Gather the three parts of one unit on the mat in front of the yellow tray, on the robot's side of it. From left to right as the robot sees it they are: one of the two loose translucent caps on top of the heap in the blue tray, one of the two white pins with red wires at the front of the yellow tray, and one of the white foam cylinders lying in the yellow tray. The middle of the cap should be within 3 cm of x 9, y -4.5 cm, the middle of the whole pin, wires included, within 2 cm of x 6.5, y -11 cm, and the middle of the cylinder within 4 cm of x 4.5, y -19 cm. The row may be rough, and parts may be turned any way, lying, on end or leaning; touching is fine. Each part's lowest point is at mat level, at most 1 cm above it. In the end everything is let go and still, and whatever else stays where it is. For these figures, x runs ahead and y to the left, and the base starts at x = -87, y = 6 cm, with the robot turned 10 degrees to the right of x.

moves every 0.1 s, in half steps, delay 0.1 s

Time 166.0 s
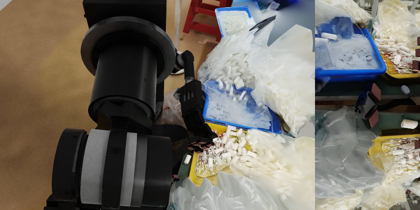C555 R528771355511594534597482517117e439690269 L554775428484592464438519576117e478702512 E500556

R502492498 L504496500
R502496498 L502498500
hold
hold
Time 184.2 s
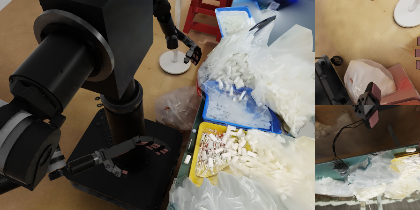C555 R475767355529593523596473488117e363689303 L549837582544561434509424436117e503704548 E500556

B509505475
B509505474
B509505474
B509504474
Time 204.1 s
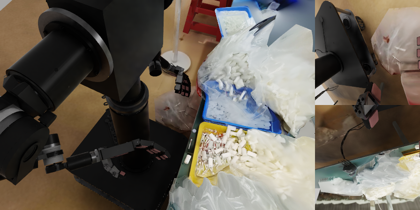C555 R473767353531593519594473477117e355689314 L529836514565531431514406470117e492701510 E500556

hold
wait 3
L501500493
L501500486
L502500478
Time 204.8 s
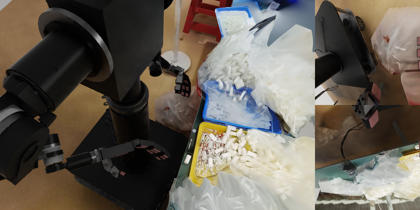C555 R473767353531593519594473477117e355689314 L530836513565531431514406470117e492701509 E500556

L503502476
L502502483
L504500486
L507498483
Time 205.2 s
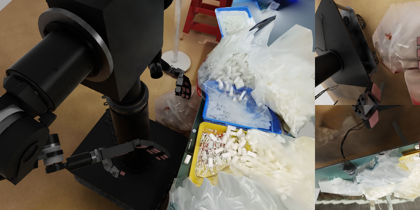C555 R473767353531593519594473477117e355689314 L530836509565531431514406470117e492701507 E500556

L507496485
L509494488
L509494488
L508496486
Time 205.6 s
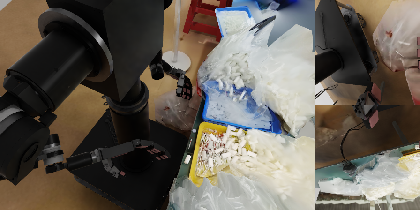C555 R473767353531593519594473477117e355689314 L532835507566532431514406470117e491700504 E500556

L506498490
L501498490
L500498488
L500500491
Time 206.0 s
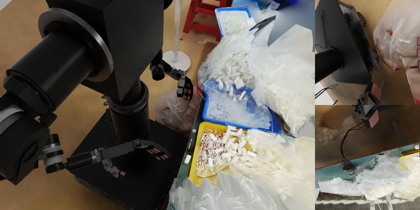C555 R473767353531593519594473477117e355689314 L532835505566532431514406470117e491700502 E500556

L498500492
L495500491
L495500491
L496500493
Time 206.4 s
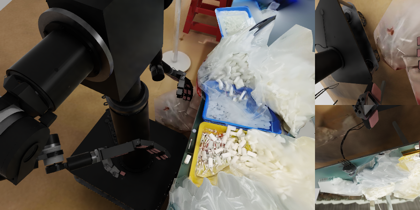C555 R473767353531593519594473477117e355689314 L532835503566532431514406470117e490699501 E500556

L497500495
L496502493
L496502493
L497500495
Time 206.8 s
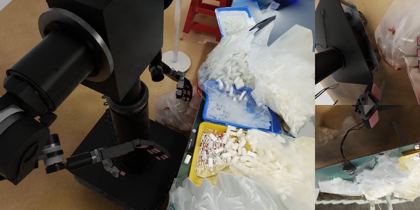C555 R473767353531593519594473477117e355689314 L531835502566532431514406470117e490699500 E500556

L497500495
L497500495
L497500495
L497500495
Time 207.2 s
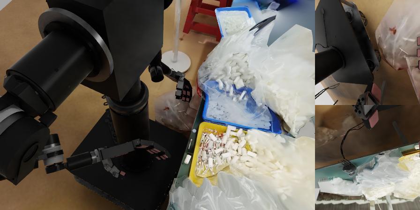C555 R473767353531593519594473477117e355689314 L530835501566532431514406470117e490699500 E500556

L497500495
L497500495
L497502495
L498502496
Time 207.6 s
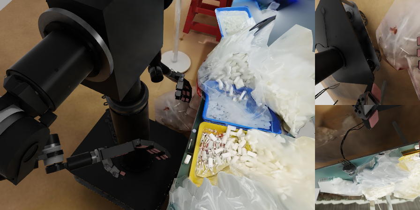C555 R473767353531593519594473477117e355689314 L529835500566532431514406470117e490699499 E500556

hold
L498500496
L497500495
L498500496
hold
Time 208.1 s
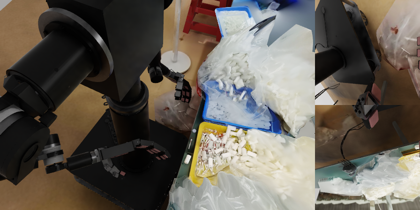C555 R473767353531593519594473477117e355689314 L529835499566532431514406470117e490699499 E500556

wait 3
L497502499
L496502502
L493504504
L489506506
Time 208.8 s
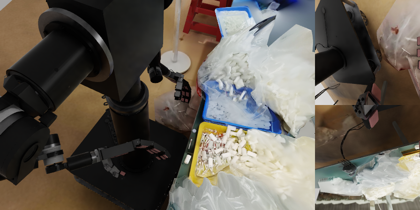C555 R473767353531593519594473477117e355689314 L528835499566531431514406470117e490699500 E500556

L488506507
L489506508
L489506508
L489504506
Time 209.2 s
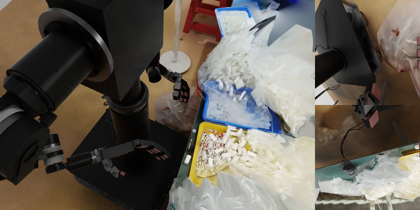C555 R473767353531593519594473477117e355689314 L526836501566531431514406470117e491700502 E500556

L496502509
L501500515
L503500514
L502500512
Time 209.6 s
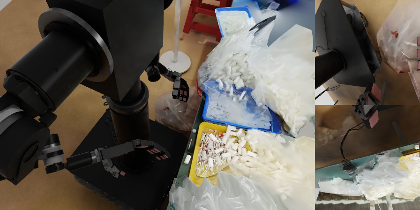C555 R473767353531593519594473477117e355689314 L525836503566531431514406470117e491700504 E500556

L502500512
L501500511
L503500510
L502500508
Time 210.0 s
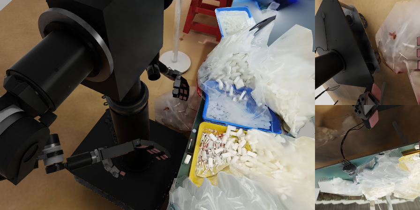C555 R473767353531593519594473477117e355689314 L526836505566531431514406470117e490700505 E500556

L502500508
L502502508
L501502506
L500500504
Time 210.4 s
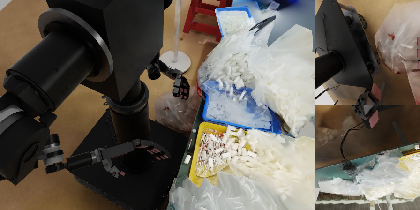C555 R473767353531593519594473477117e355689314 L527836507566531431514406470117e490700506 E500556

L500500504
L500500504
L501500506
L501500506
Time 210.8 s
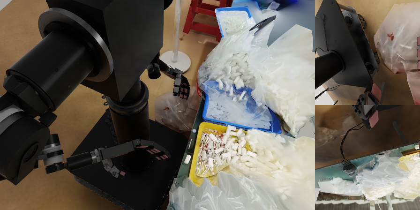C555 R473767353531593519594473477117e355689314 L527836508566531431514406470117e490700506 E500556

L500500504
L500502504
L500502504
L502500504
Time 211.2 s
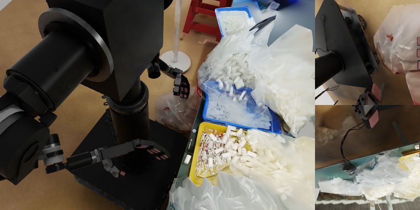C555 R473767353531593519594473477117e355689314 L527836509566531431514406470117e490700507 E500556

L502500504
L500500504
hold
hold
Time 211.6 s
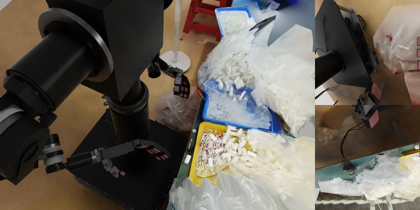C555 R473767353531593519594473477117e355689314 L527835510566531431514406470117e490700507 E500556

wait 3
L505502497
L512504493
L517504489
L517502486
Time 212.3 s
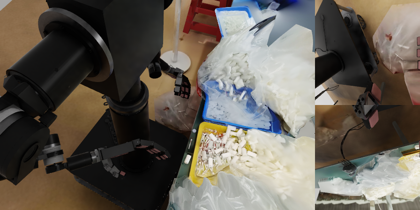C555 R473767353531593519594473477117e355689314 L529836509565531431514406470117e491700506 E500556

L516498484
L513496486
L507496485
L506496481
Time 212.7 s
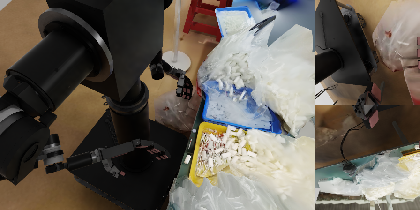C555 R473767353531593519594473477117e355689314 L531836507566532431514406470117e491700504 E500556

L499498482
L493500483
L490502482
L490502482
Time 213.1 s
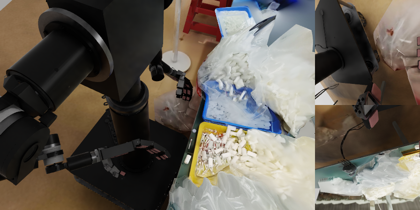C555 R473767353531593519594473477117e355689314 L531835503566532431514406470117e491700501 E500556

L491500484
L490500485
L489502488
L491502491
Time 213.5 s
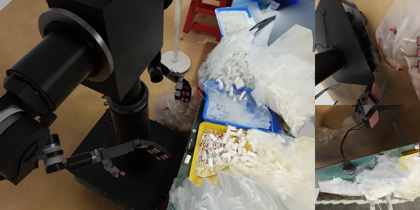C555 R473767353531593519594473477117e355689314 L528835500566532431514406470117e491699500 E500556

L490504499
L488504502
L487504505
L485504506
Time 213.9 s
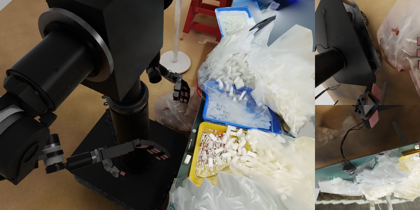C555 R473767353531593519594473477117e355689314 L526836500566531431514406470117e491700501 E500556

L492504511
L500502516
L500500513
L501500511
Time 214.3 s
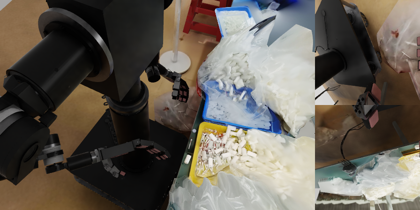C555 R473767353531593519594473477117e355689314 L525836502566531431514406470117e491700503 E500556

L504500511
L504500511
L503500510
L502500508
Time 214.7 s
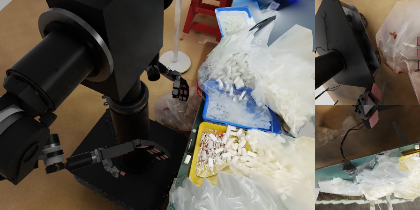C555 R473767353531593519594473477117e355689314 L525836504566531431514406470117e491700505 E500556

L502500508
L502500508
L502500508
L503502505
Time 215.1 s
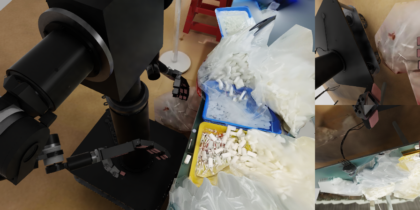C555 R473767353531593519594473477117e355689314 L526836506566531431514406470117e490700505 E500556

L503502505
L503500505
L502500504
hold
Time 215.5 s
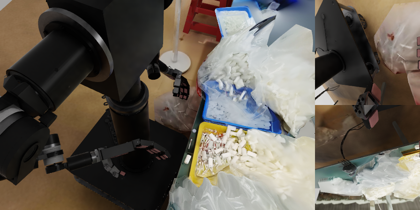C555 R473767353531593519594473477117e355689314 L526836507566531431514406470117e491700506 E500556

L501500502
L500500504
L500500504
L503500505
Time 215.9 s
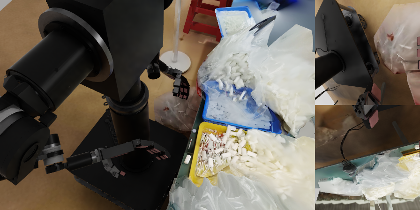C555 R473767353531593519594473477117e355689314 L526836508566531431514406470117e490700506 E500556

L503500505
L503500505
L502500504
L500502504
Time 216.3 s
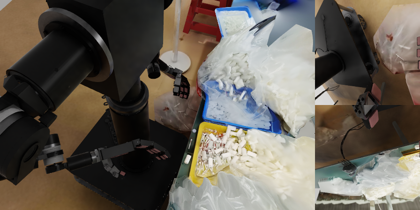C555 R473767353531593519594473477117e355689314 L527836509566531431514406470117e490700507 E500556

hold
hold
hold
hold
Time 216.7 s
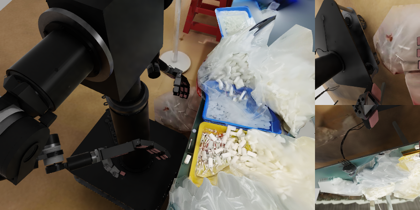C555 R473767353531593519594473477117e355689314 L527836509566531431514406470117e491700507 E500556

L507500496
L514502492
L517502489
L518502488
L516498487
